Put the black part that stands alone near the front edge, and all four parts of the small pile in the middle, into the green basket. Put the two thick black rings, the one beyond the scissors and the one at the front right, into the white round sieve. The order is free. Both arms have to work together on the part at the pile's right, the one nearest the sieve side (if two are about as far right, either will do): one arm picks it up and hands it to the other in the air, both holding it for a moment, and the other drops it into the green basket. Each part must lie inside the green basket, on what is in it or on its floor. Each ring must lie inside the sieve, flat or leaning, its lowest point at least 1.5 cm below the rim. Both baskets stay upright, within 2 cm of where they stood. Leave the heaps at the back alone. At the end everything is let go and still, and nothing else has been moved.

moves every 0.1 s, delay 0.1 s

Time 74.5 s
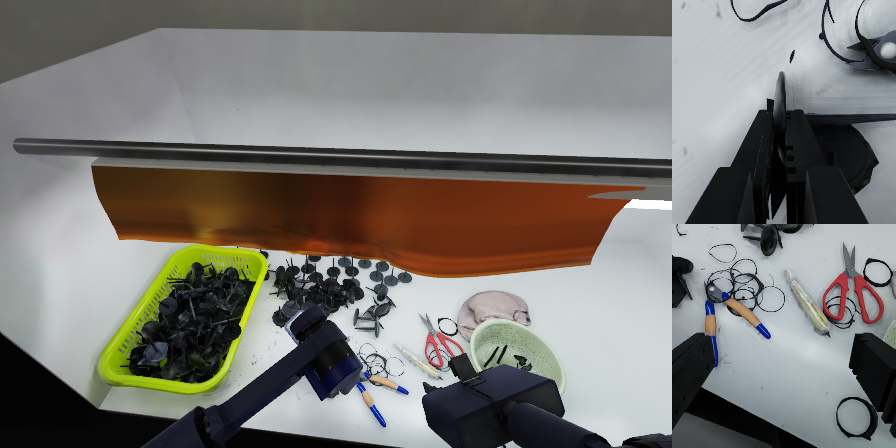C540 R543637308480577561595499532059e574640202 L495667330508596526571513430005e428620254 E500540

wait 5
L499489501502500501496
L498477503503501501496
R487504503 L484465502504502501496
R474508505 L470458500505503502496
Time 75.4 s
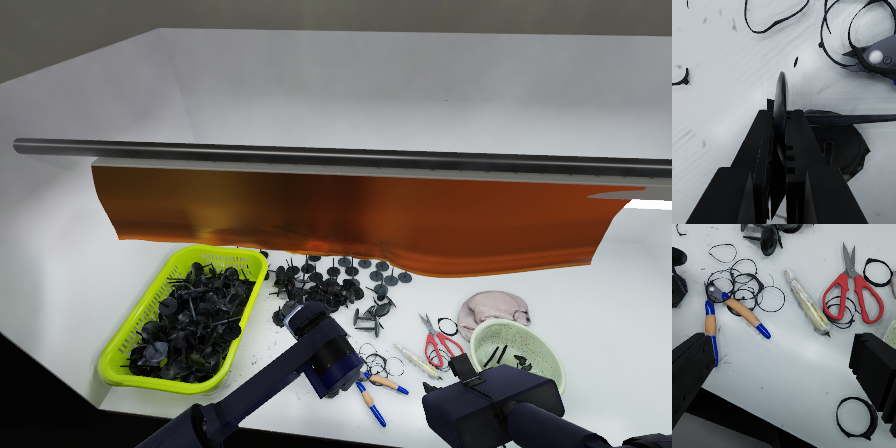C540 R543637308480577561595499532059e574640202 L494661330507596529569516430005e426620255 E500540

R455513507499492496469 L458460497506504503496
R442517509498484491469 L453463495506504503496
R436518510497481490481 L448467493506504503496
R435519511497482490494 L447468492506504502496
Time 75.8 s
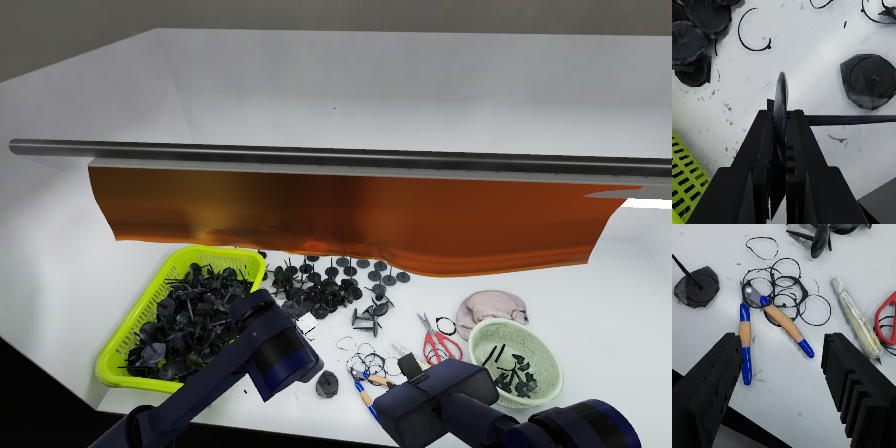C540 R523644311478580555589493545033e569638208 L477644329506593536564525427005e415622256 E500540

R440518511497483491500 L446470492505503502496
R446518511498484491500 L446471493505503503496
R464518511499491495500 L444474495505504503496
R479517511 L443476497506505503496
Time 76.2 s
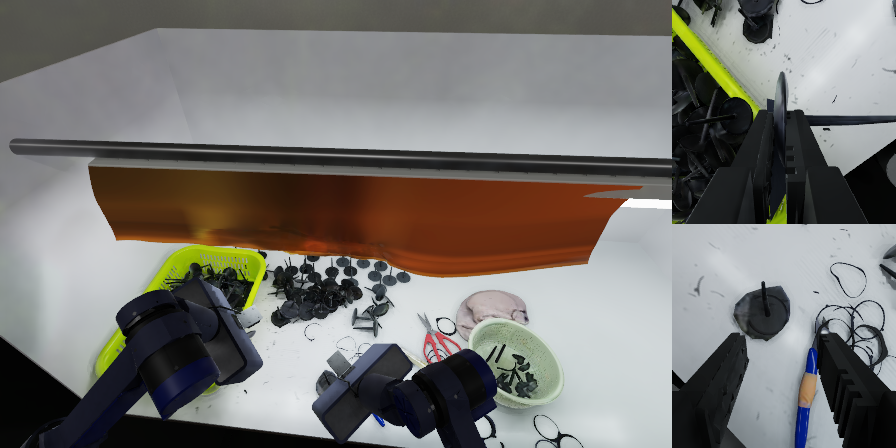C540 R500652316477585547574484565030e562633220 L454631326505590544558533426005e400625255 E500540

R491511506 L441481502510505503496
R498503501 L439486506513504503496
L444501514516505503496
L450513521518506504496
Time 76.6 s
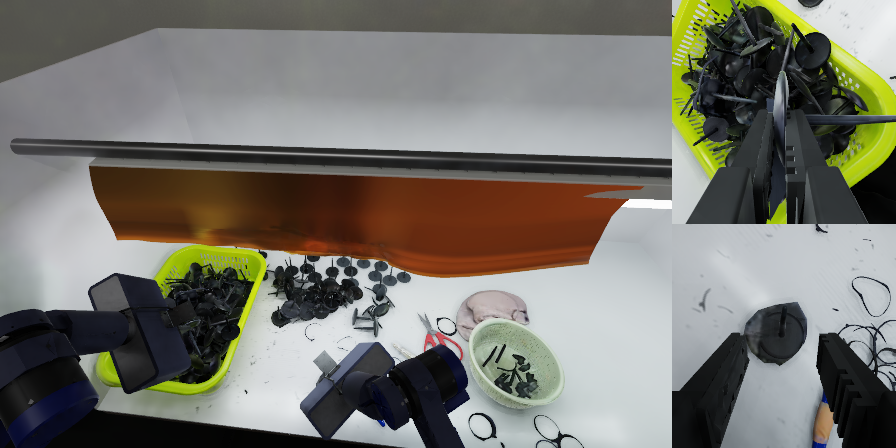C540 R496656318477586546573484566030e560632222 L431624328506582558550547428005e379626249 E500540

L461523518514504503496
L472528514509503502496
L485527508504502501496
L493525504e498505483
